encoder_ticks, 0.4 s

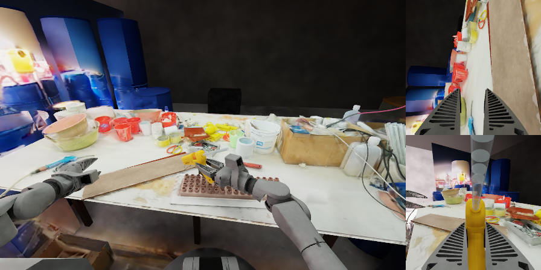R joints -86 -9 -9 -100 5 -11 37, 361 32 142, 68 72 -10, 73 -69 0, 36. L joints 114 59 -14 -106 23 12 -10, 357 509 135, 93 8 -35, -34 -15 -93, 53. Base. Camera -239 23 592, 89 0 -46, -1 -100 -1
1066,1947,1947,913,2102,1924,2468,36,3344,2715,1885,843,2306,2187,1937,53,0,0,2048

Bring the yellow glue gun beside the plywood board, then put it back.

1024,1934,1992,869,2114,1915,2454,0,3344,2715,1885,843,2306,2187,1937,54,0,0,2048
